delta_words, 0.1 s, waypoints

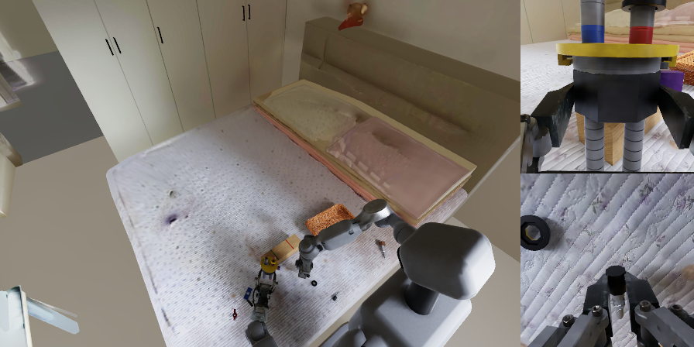R 232 1461 640, 1 100 6, -99 0 16, 16. L 42 1358 608, 19 -3 98, 98 4 -19, 64. Camera 1495, 0 73 69, 100 0 0

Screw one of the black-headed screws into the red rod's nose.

R left 1 up 18 away 4 tipaway 1 ccw 3 tipleft 2 close 16 L right 0 tipaway 0 close 20
